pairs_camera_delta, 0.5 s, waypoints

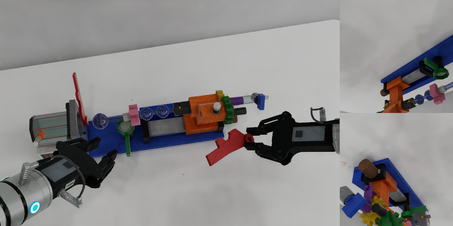R 147 46 669, -81 7 58, -24 87 -43, 22. L -110 61 608, 45 -26 85, -80 -54 26, 29. Camera 785, 0 -46 -89

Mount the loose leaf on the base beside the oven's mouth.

R: position x=-1 y=+0 z=-1 rotation rx=+0.0 ry=-0.2 rz=+0.0 grip=-22 | L: position x=+65 y=+19 z=-18 rotation rx=+23.9 ry=+15.9 rz=+14.7 grip=+1
